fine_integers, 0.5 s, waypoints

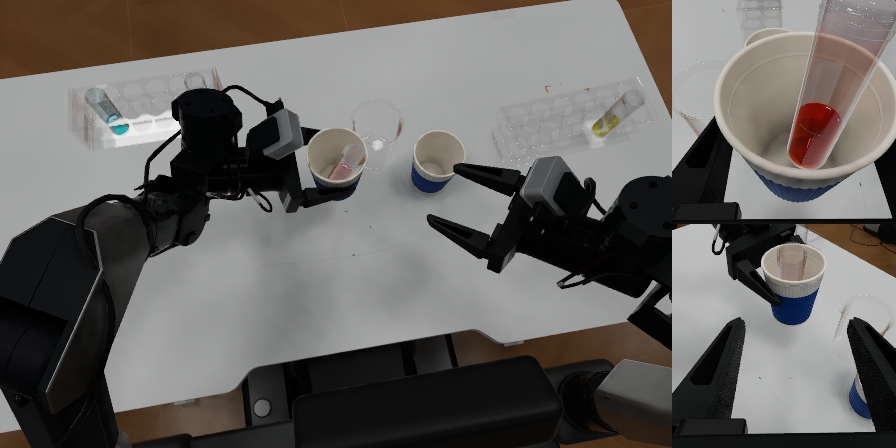R 253 -120 243, 61 75 -24, 77 -63 -1, 62. L 351 -11 160, 3 -97 -26, -100 -3 0, 71. Camera 84 38 720, 32 -5 -95, -17 -99 0
25297,-11965,24308,-19249,-9028,-14964,6167,35134,-1135,15959,14182,-13866,10950,7087

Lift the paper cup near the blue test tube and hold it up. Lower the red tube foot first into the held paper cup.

24479,-13144,24622,-19277,-9008,-14999,6174,35150,-1140,15226,14174,-13870,10943,6914
